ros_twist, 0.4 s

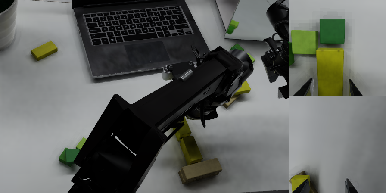R 441 -259 89, 6 -25 -97, -97 -24 0, 42. L 384 -36 31, 24 6 -97, 26 -97 0, 41. Camera -8 200 708, 54 -19 -82, -7 -98 19

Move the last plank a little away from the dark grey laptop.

right_twist: {linear: {x: 0.005, y: 0.033, z: 0.006}, angular: {x: 0.00, y: -0.01, z: 0.00}}
right_gripper: {position: 0.042}
left_twist: {linear: {x: -0.003, y: 0.012, z: 0.125}, angular: {x: 0.01, y: -0.02, z: -0.05}}
left_gripper: {position: 0.042}
